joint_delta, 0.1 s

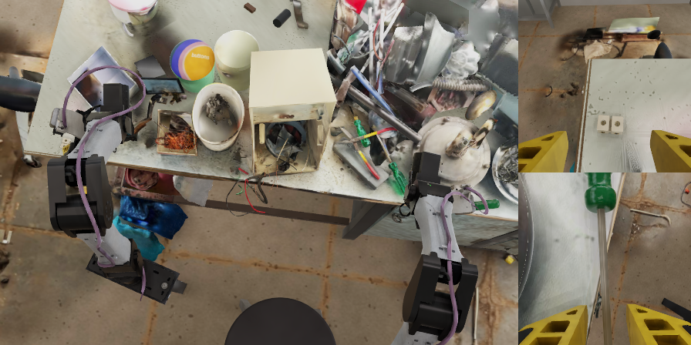R joints 11 121 82 -43 28 71, 422 -304 14, 21 -44 -87, -88 -47 3, 26. L joints 26 102 55 -31 -57 -74, 227 574 75, -26 80 -54, 95 30 -2, 55. Camera 29 -7 1267, 24 10 -97, 40 -92 0

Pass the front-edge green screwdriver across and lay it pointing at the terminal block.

R500500502499501501495 L500500500500500500501
